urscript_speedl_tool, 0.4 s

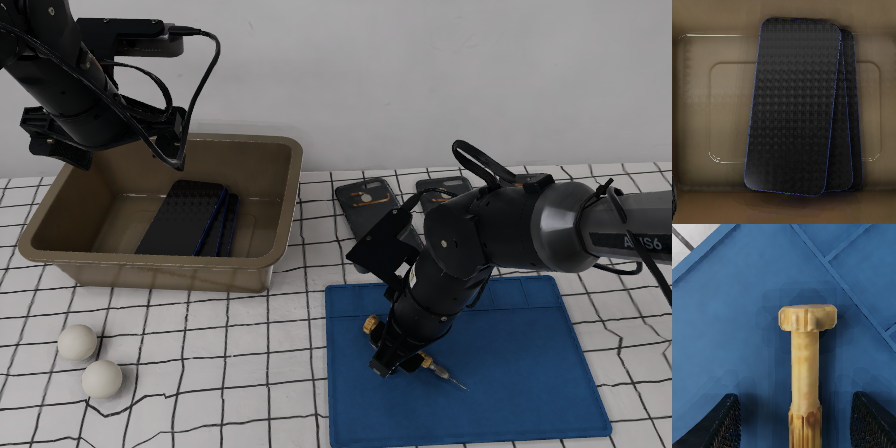R 58 533 327, -19 97 14, 61 0 79, 45. L -224 375 460, 2 92 40, 100 1 -6, 94. Camera 554, -2 72 69, 100 2 0

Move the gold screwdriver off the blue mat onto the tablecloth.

speedl(in_tool([-0.001, 0.000, 0.000, 0.00, 0.00, 0.00]), a=5) # right
rq_move(140) # right
speedl(in_tool([0.000, 0.000, 0.000, 0.00, 0.00, 0.00]), a=5) # left
rq_move(15) # left
